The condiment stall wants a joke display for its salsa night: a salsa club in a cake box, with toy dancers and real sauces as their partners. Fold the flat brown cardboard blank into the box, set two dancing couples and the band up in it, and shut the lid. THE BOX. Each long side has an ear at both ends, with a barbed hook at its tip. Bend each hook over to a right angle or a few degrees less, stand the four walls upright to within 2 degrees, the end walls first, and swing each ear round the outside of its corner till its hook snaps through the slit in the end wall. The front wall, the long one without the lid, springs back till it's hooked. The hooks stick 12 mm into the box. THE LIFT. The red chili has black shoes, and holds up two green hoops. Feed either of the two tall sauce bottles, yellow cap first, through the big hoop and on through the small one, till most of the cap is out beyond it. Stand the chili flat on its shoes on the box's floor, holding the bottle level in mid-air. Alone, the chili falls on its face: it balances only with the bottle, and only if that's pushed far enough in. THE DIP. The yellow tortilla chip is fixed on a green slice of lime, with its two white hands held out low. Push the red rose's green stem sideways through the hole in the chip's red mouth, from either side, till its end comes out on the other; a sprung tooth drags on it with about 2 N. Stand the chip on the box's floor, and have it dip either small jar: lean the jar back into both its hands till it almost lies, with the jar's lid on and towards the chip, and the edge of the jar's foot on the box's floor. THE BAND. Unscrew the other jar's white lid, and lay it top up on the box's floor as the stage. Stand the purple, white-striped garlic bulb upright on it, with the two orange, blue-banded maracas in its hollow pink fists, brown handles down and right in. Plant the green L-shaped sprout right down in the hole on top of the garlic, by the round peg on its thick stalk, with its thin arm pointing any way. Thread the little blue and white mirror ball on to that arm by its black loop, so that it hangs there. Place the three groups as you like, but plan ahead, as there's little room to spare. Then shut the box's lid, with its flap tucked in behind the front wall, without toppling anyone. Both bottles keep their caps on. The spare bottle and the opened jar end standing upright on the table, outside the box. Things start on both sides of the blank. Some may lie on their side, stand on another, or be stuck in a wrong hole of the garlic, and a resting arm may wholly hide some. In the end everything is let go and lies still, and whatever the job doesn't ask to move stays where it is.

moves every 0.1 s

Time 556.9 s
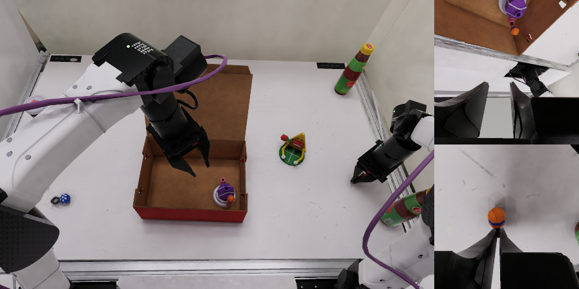C559 R606672327501600505556504417005 L500623310528596494581480555031

R502478505503500498496
R502482504503500498496
R502484505503500498496
R503484506503500498496
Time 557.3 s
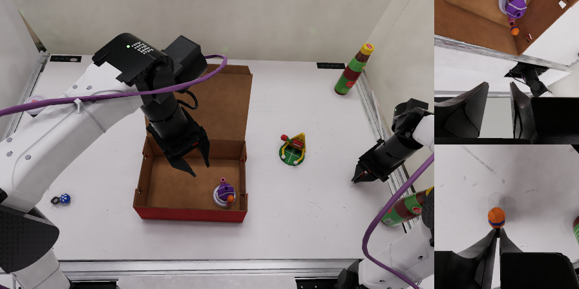C559 R606671326501600505556503417005 L500623310528596494581480555031

R503484507504500498496
R504484507504500498496
R504485507504500498496
R503485507504500498496
R503485507504500498496
R503485507504500498496
R504485507504500498496
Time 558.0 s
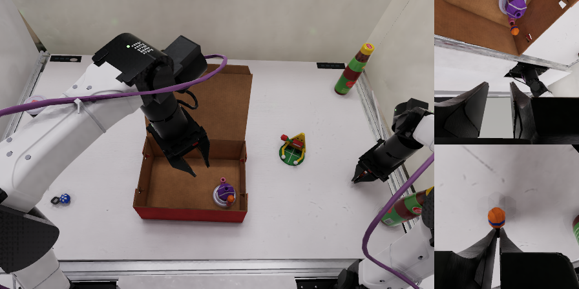C559 R606671326501600504556503417005 L500623310528596494581480555031

R504485507504500498496
R503486507504500498496
R503488505503500498496
R502489505503500498496
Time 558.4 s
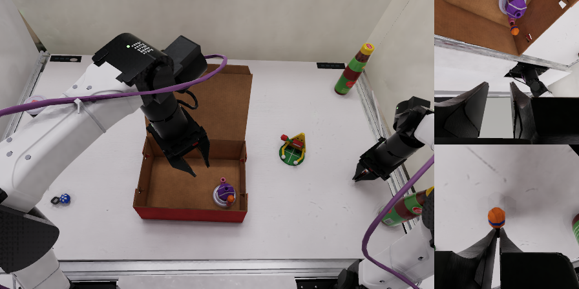C559 R606669327501600506556504417005 L500623310528596494581480555031

R502490505503500498496
R502490505503500498496
R502490505503500498496
R503490505503499498496
R503490505503499498496
R502490505503499498496
R502492504
R502493503
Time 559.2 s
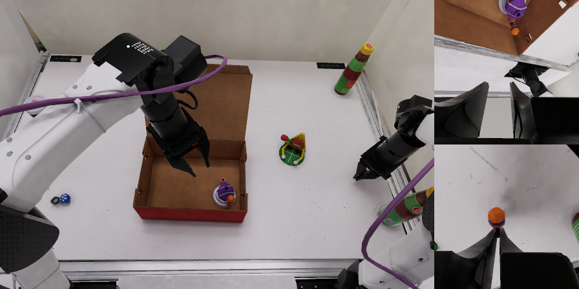C559 R606668327502600507556505417005 L500623310528596494581480555031

R502494503
R502494503
R501483504503497499496
R501472505505494499496
R499471509510487498496
R496475511513481498496
R488482511516477498496
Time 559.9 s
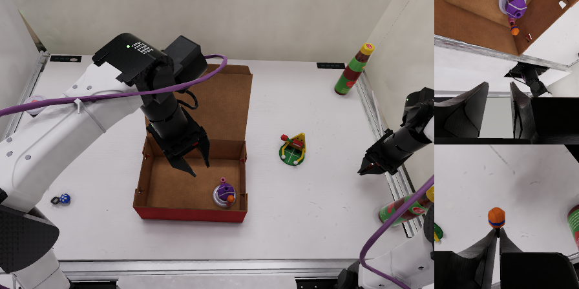C559 R606661329503599515562510422005 L500623310528596494581480555031

R480488511517475499496
R471491508518475499496
R463489508520474498496
R458486509522475498496
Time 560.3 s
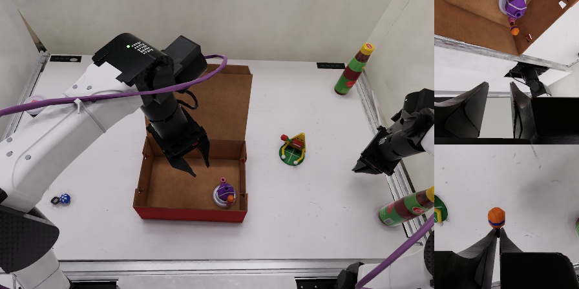C559 R598657329499595530576520438005 L500623310528596494581480555031

R455484510523476497496
R468489511518482498496
R468490510517484498496
R466491508517484498496
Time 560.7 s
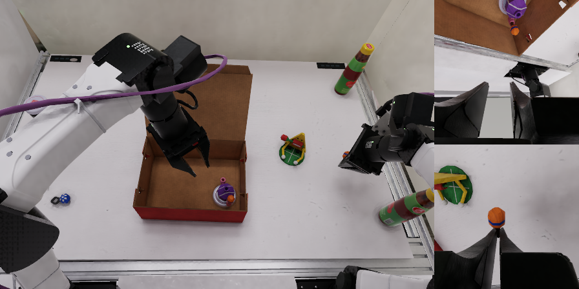C559 R587652330495589545585528456005 L500623310528596494581480555031

R469494505515486498496
R463489505517485497496
R462487507519486497496
R465491506516487497496
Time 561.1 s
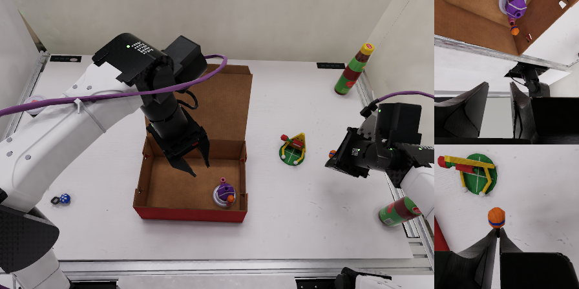C559 R576648329488582556591531473005 L500623310528596494581480555031

R463491505517487497496
R463489506519489497496
R468492505517491497496
R464489504518491497496
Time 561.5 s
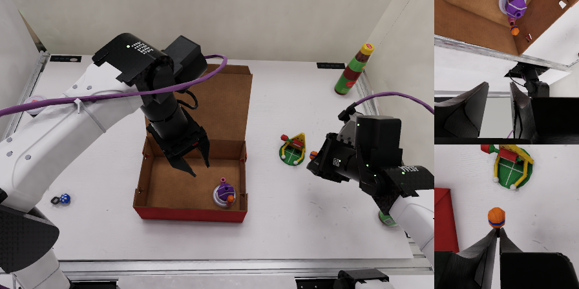C559 R563646327480574565594533491005 L500623310528596494581480555031

R465487506520492497496
R469491506518493497496
R465490504519493497496
R465488505520493497496
